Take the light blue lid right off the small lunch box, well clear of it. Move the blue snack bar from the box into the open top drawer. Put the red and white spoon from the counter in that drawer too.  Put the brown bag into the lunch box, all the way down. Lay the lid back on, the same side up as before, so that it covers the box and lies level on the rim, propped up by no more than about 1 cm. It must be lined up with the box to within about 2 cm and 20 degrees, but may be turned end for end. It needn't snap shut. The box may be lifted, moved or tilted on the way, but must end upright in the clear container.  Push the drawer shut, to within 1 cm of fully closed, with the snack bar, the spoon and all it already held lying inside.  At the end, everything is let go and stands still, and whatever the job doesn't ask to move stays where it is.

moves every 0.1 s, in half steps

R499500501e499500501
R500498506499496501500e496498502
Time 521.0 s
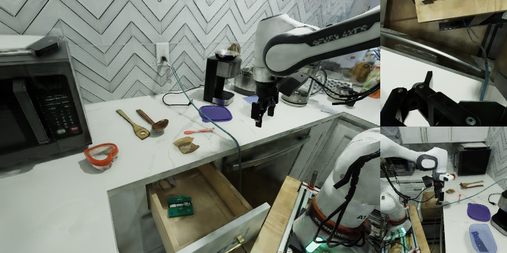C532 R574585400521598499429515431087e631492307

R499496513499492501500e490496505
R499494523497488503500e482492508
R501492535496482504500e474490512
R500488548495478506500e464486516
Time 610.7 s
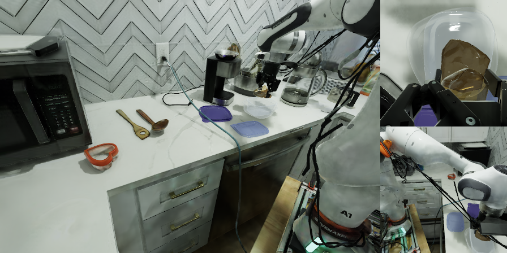C532 R599588476498600500534501406064e606490360

R512496505498496496490
R512498505498496496490
R509498505
R506500505
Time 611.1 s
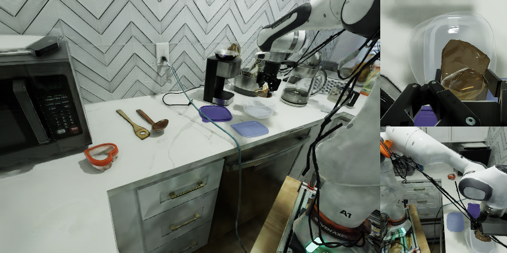C532 R601588477500600500536500407064e606490361

R503500503
hold
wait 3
R499522501
R499544504500504500490
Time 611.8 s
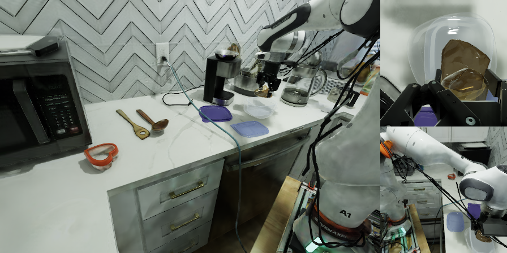C532 R601589477500600499536499407064e606491362

R499566504
R499580507
R498582506504504501490
R497576503506504500490
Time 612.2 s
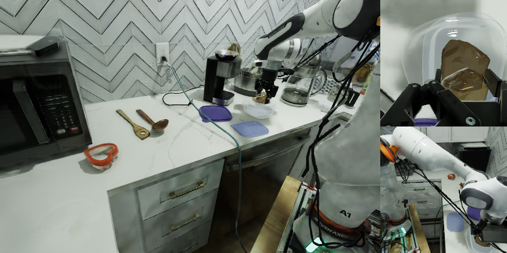C532 R601599478500600497536498407064e606493366

R497558500506504500490
R497542497506504500490
R497524497506504500490
R497512497506504500490
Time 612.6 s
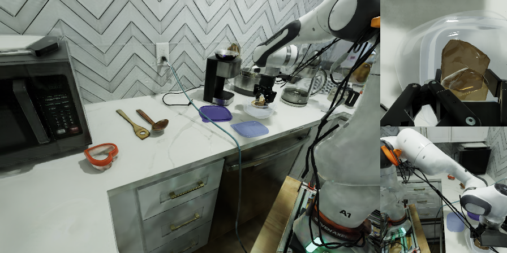C532 R601605478500600497536497407064e606494369

R497506497506504500514
R497504497506504500500
R497504497506504500500
R497504497506504500496
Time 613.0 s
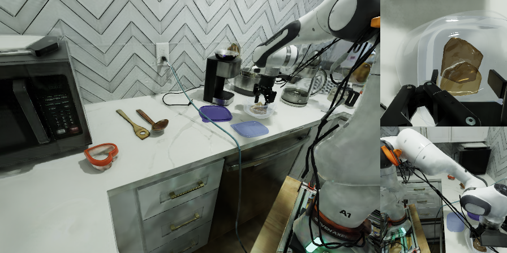C532 R601605479500600498536498407073e606494369

R498504496504504501495
R498504493503504500495
R498504490
R498496493
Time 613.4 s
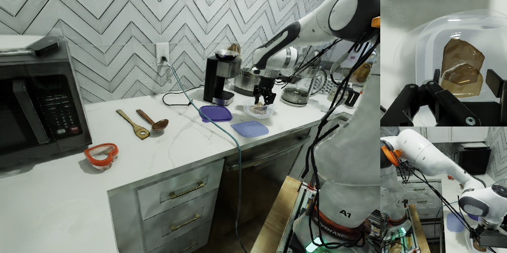C532 R601607478500600499534499406068e606494369

R498492496
R499490499
R499494499
hold
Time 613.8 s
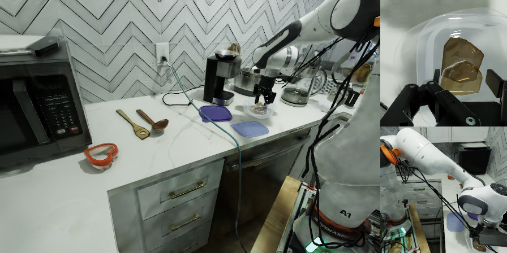C532 R601605478500600500534500406068e606493367

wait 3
R501472501
R501442501
R501416501500500500460
R503398503500500500460
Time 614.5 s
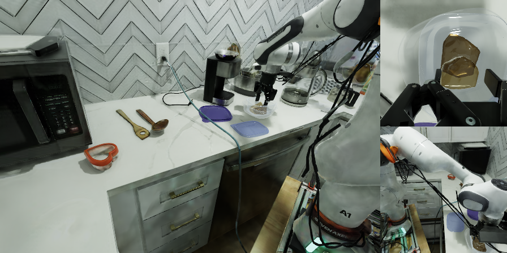C532 R600599478500600501534500406060e606492365

R503394503500500500463
R503398503497500500472
R503430503497500500481
R502460504497500500490
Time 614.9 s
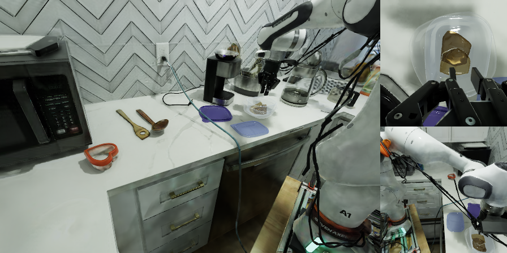C532 R601585477500600501534501406028e606490360

R502486507
R502498507
R502500507
R502500507
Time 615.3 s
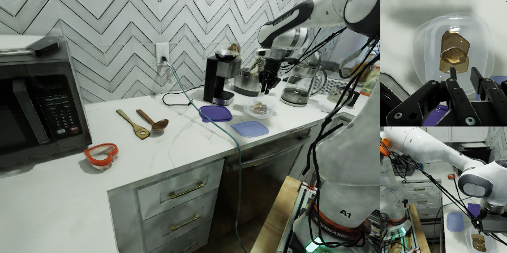C532 R601584477500600501534501406027e606490360

R501500508
R501500508
R501500508
R500502506
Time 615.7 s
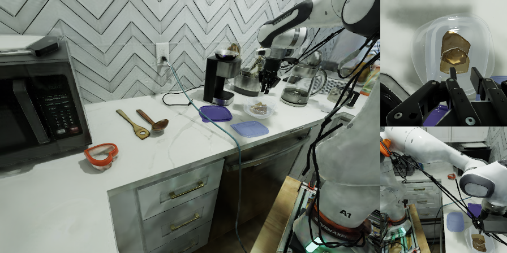C532 R601584478500600500534500406027e606490361

hold
hold
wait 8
R495498490e499496492
R484498473e498490472
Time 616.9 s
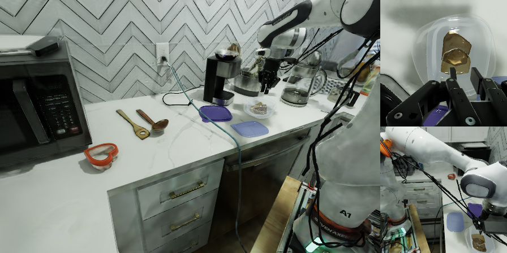C532 R601585478500600500534500406027e606490361

R470498444503498500500e497480444
R452502407e496472408
R441508370507500501500e501466372
R437516342510500501500e506464342
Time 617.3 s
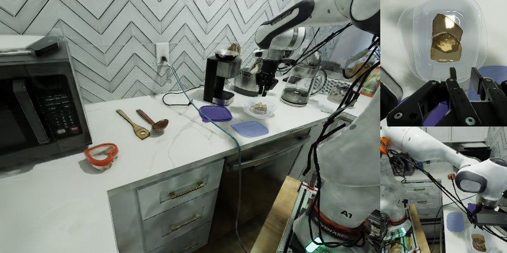C532 R594585468500600499536499407027e606488353

R441526322513500503500e515470321
R449538310514500505500e527480310
R460548310514500505500e535492309
R469554318514502505500e542504320
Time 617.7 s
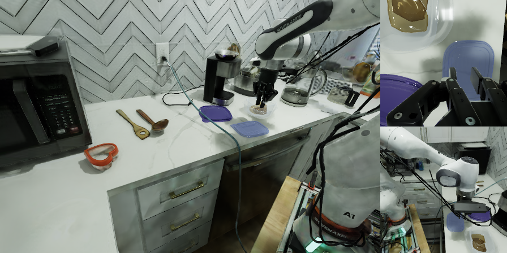C532 R585590444500600501538501407027e608485332

R477556338513502506500e544514339
R486550368513502506500e543518364
R493536408513502506500e535518397
R497520446510504506500e524514431
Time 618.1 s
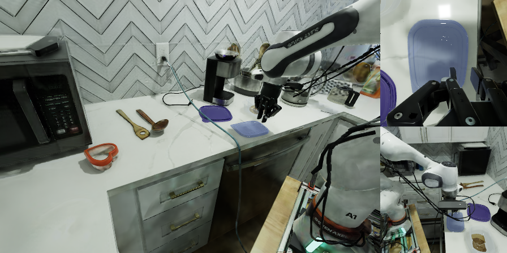C532 R583597425499600503538503408027e612486316

R498510475510504506500
R498504490509504505500
R496504496507504504500
R494504498506502505500
